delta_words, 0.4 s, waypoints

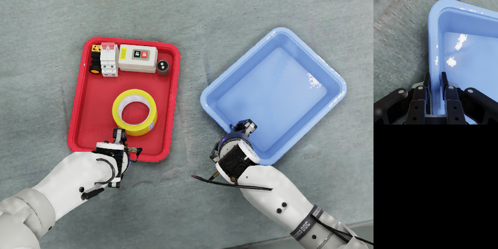R 109 1124 289, 0 85 53, 70 -38 60, 20. L -159 1136 230, 2 97 25, 10 -25 96, 42. Camera 1159, 0 96 26, 100 0 0

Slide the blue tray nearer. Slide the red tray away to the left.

R right 0 tipaway 0 close 20 L left 1 away 1 tipaway 0 close 42
